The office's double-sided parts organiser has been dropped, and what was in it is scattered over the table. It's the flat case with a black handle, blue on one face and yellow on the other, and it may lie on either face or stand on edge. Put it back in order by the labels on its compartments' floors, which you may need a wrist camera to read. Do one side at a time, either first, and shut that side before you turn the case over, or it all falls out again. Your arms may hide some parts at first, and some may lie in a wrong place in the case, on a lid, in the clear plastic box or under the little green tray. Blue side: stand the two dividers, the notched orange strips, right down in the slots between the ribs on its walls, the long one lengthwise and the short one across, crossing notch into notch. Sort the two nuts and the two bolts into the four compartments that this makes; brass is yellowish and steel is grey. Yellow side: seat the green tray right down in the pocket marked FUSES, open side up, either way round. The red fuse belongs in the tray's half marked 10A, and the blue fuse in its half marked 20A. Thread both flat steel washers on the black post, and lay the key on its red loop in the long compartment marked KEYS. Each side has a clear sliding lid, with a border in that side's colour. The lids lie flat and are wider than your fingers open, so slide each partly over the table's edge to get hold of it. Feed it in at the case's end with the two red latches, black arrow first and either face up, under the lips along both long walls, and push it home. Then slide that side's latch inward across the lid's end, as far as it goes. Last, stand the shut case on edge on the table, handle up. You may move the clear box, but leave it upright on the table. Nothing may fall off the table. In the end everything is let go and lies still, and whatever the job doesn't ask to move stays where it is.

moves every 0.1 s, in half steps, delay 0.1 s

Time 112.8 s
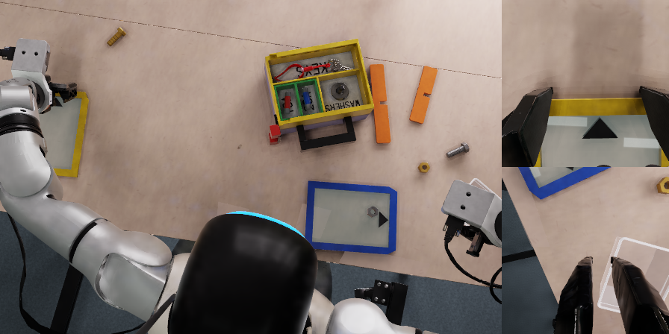C579 R582712261476596511546501589015e575653217 L412733326504589545599501490066e429673271

L508514458483502499500
L508514458481502499500
L506514457479502500500
L505514455479504500500
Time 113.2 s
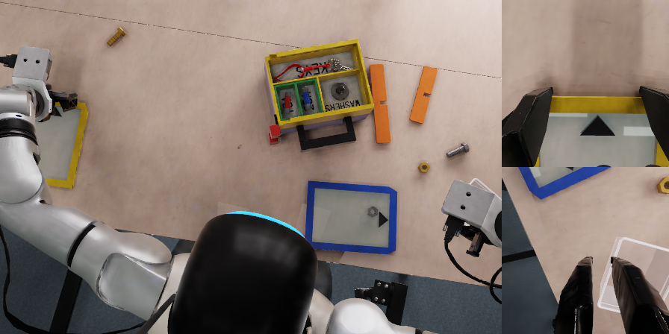C579 R582712261476596511546501589015e575653217 L413733321504592539599501487066e427670269

L503514453479504500500
L503514453479504500500
L503514453479502500500
L500514452480502502500
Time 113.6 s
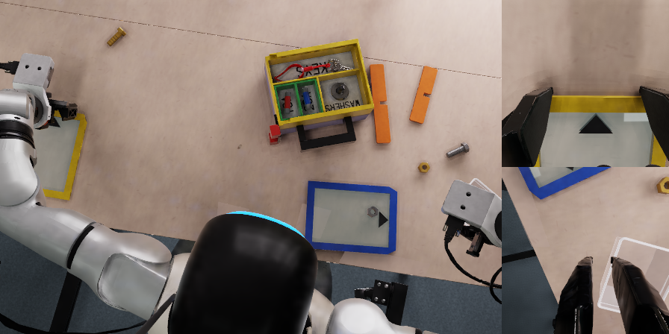C579 R582712261476596511546501589015e575653217 L413733316504595532599501484066e426668268

L500514452482504501500
L500514452482504501500
L500514452484504501500
L500514452484502501500
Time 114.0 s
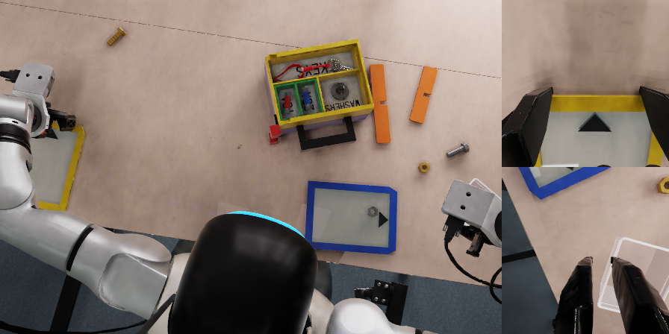C579 R582712261476596511546501589015e575653217 L412733310504597525598501482066e425666266

L500514452485502500500
L501514454487502500500
L501514454487504500500
L501514454487504500500
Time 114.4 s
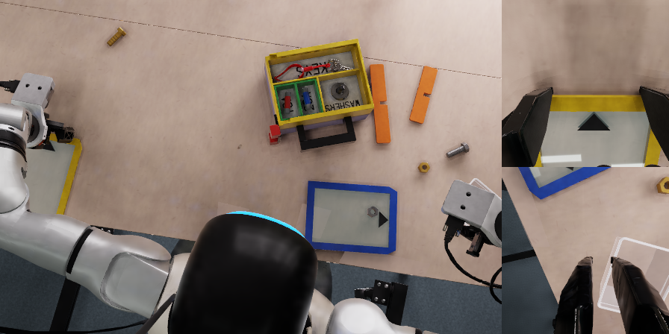C579 R582712261476596511546501589015e575653217 L412733305504598520598501479066e424663264

L501514454487502500500
L500512452487502500500
L498512452487502500500
L498512452487502500500
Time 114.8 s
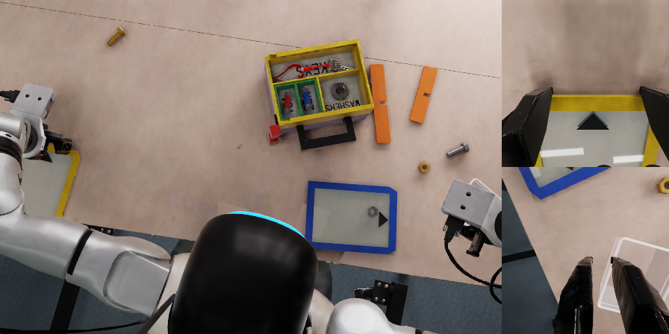C579 R582712261476596511546501589015e575653217 L411733299504598517597500477066e423660262

L500512465490500501500
L500512473492500500500
L502492485492498500500
L501470489491498498500
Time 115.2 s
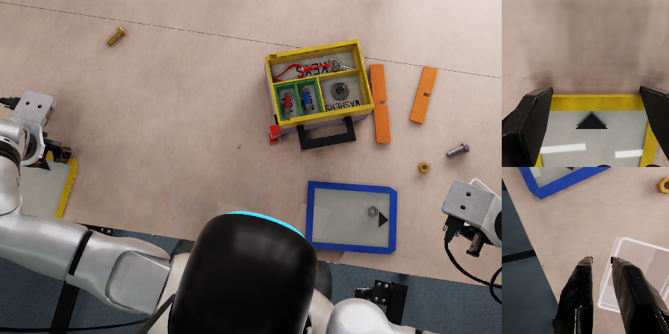C579 R582712261476596511546501589015e575653217 L411733296503599514597500475066e424657261

L500452494494498500500
L499442504
L504462505
L504484501
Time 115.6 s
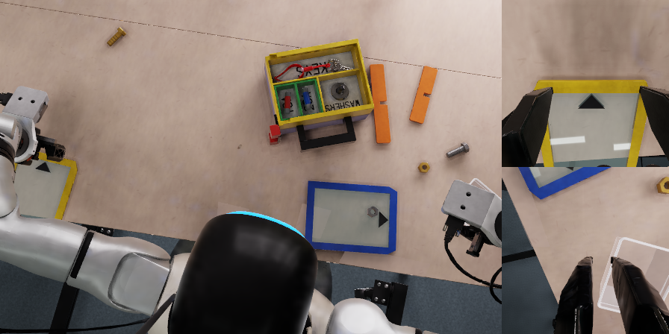C579 R582712261476596511546501589015e575653217 L411726295502599511597500476066e424653261

hold
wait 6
L501500502e500502500
L504500505500502500500e501504502
L507502508501508498500e499506502
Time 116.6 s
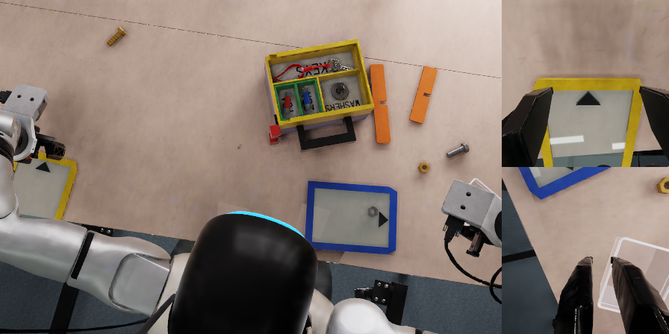C579 R582712261476596511546501589015e575653217 L412724296503599511597500476066e425652261

L512504513501514498500e499508502
L515506514501518498500e499510504
L518504519503520497500e497512505
L521504521505524496500e497512503
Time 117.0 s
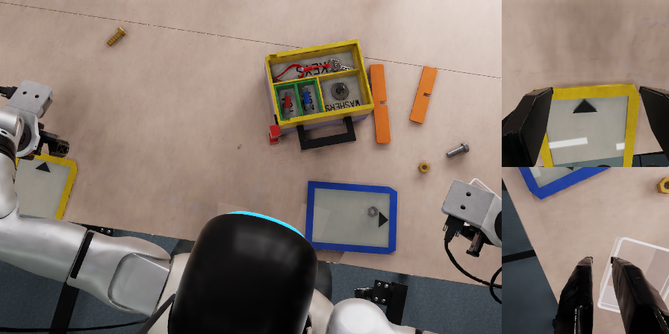C579 R582712261476596511546501589015e575653217 L414725297506599511595498470066e424653261

L521504521505526494500e497514503
L523502520505528494500e496516501
L521500521507526496500e495518497
L515496523508526498500e492518494
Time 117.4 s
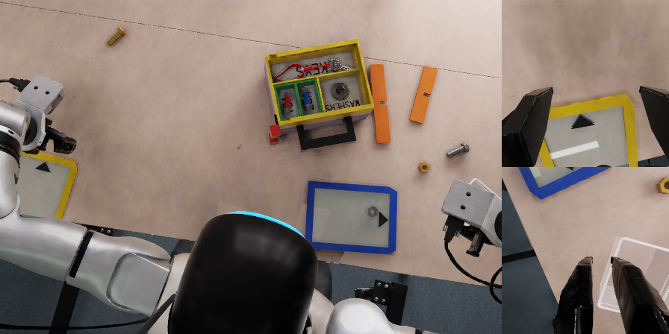C579 R582712261476596511546501589015e575653217 L417725300510599512590496457066e424655261

L515494523509526495500e491522490
L515486529513524496500e488524487
L510472541520522496500e489520485
L508460548524520497500e491514484
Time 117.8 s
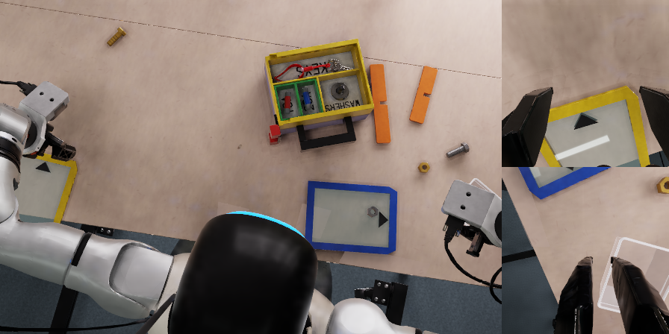C579 R582712261476596511546501589015e575653217 L417726300513599511584495446066e423658260

L495464533519518501500e492510486
L485470519514514504500e493508483
L482468518514514504500e493506483
L476470511512510507500e493504483
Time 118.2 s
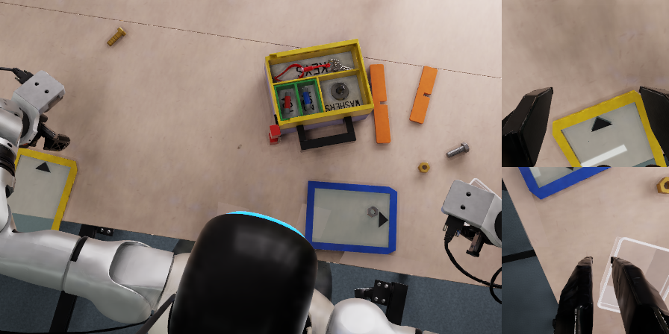C579 R582712261476596511546501589015e575653217 L415721303513598516579499439066e421659257

L473470506511508507500e492502481
L475468508511506507500e495502483
L475470506509504508500e495500485
L478476503509504508500e496500487
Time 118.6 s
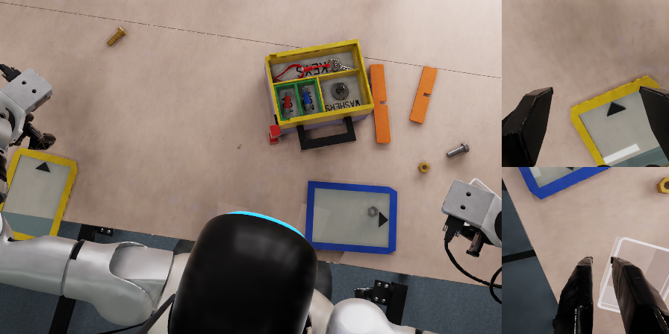C579 R582712261476596511546501589015e575653217 L411717303510598519577505436066e421659255

L482480503508502506500e497500489
L489486503507502502500e497502490
L497490505e498502494
L496498501
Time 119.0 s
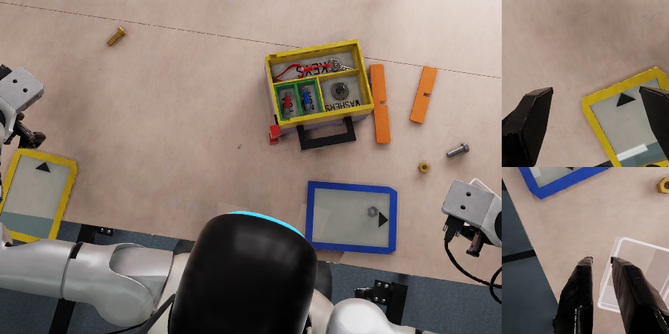C579 R582712261476596511546501589015e575653217 L408714303507597521576509435066e420659253

hold
hold
hold
hold
